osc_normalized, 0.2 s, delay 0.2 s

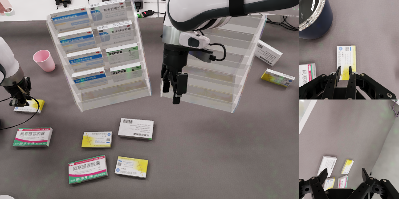R 336 -44 208, -56 10 -82, -81 -29 51, 88. L 429 540 55, 2 19 -98, 100 -8 0, 26. Camera -23 2 799, 52 3 -86, 0 -100 -4

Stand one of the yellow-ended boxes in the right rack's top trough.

[0.007, -0.001, 0.005, -0.023, 0.013, -0.026, -1.00, 0.000, 0.000, 0.000, 0.000, 0.000, 0.000, 0.43]
